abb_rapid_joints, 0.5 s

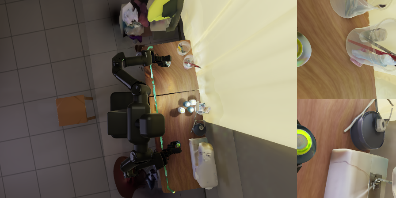R joints 37 -31 -2 -135 -27 51 0, 324 -247 102, 63 22 -74, 33 -95 -1, 46. L joints 61 36 39 -118 43 36 -12, 232 512 100, 61 0 -79, 0 -100 1, 48. Camera 54 132 1994, 0 2 -100, 100 0 0
T_ROB_R: MoveAbsJ [36.6,-31.3,-2.3,-134.6,-27.0,51.5,-0.3], vmax, fine, tool0;
T_ROB_R: g_MoveTo 46.3;
T_ROB_L: MoveAbsJ [61.3,35.7,38.7,-117.8,42.5,36.3,-12.2], vmax, fine, tool0;
T_ROB_L: g_MoveTo 47.5;

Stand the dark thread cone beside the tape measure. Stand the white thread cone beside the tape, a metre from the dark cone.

T_ROB_R: MoveAbsJ [45.0,-30.4,-13.6,-133.3,-26.8,46.5,6.2], vmax, fine, tool0;
T_ROB_R: g_MoveTo 1.0;
T_ROB_L: MoveAbsJ [65.6,32.5,40.2,-119.5,40.9,33.0,-13.9], vmax, fine, tool0;
T_ROB_L: g_MoveTo 2.3;
